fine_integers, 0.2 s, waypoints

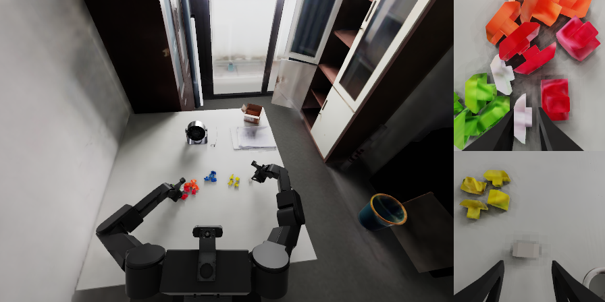R 583 -252 66, 30 50 -81, 86 -51 0, 49. L 469 235 17, 26 -22 -94, -65 -76 0, 23. Camera -98 -53 1158, 63 -1 -77, -1 -100 1
58348,-25150,6630,-23720,-13507,-7652,4923,46886,23517,1717,27964,-10308,4952,2309

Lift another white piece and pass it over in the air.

58337,-25128,6620,-23627,-13448,-7808,5046,46890,23523,1716,27958,-10335,5057,1058
